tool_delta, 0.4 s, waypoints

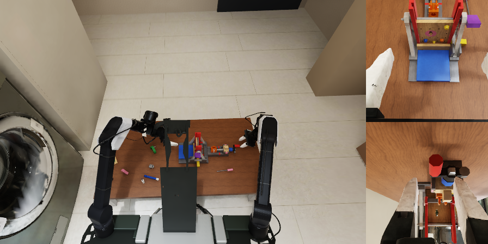R 334 1100 599, -50 86 0, 0 0 -100, 38. L -57 960 572, 89 46 1, 1 0 -100, 100. Camera 1455, -2 82 57, 100 2 0

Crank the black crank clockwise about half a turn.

R499503507501501500498 L500500500500500500501
